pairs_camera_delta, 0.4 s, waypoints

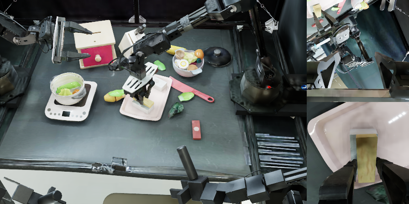R -34 -9 1275, 1 67 75, 58 -61 54, 24. L -215 -194 1204, 99 9 12, 6 -98 20, 69. Camera 980, -1 -67 -74

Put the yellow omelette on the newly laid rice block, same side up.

R: position x=+0 y=+0 z=+0 grip=+25 | L: position x=+0 y=+0 z=+0 rotation rx=+0.0 ry=+0.1 rz=+0.0
